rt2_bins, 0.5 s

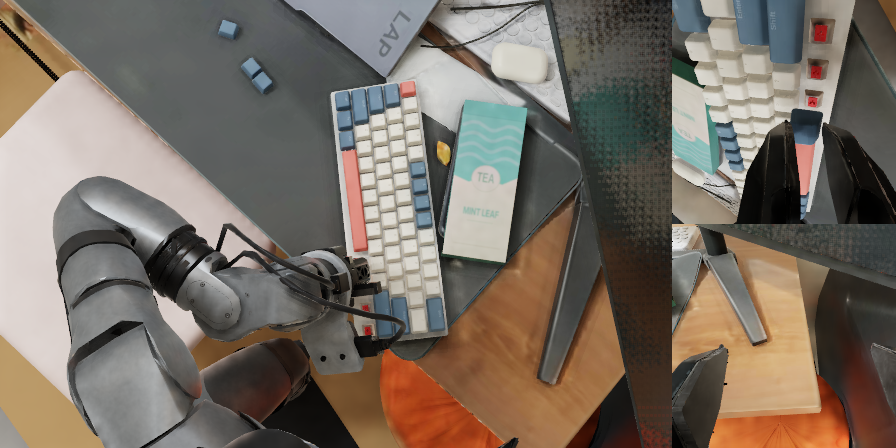R 230 -134 96, 92 19 -33, 20 -98 -2, 80. L 202 140 58, 43 -1 -90, -80 46 -39, 16. Camera 125 65 878, 11 15 -98, 82 -57 0

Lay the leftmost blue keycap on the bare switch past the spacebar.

0 128 128 128 128 128 128 0 126 119 120 128 128 128 223
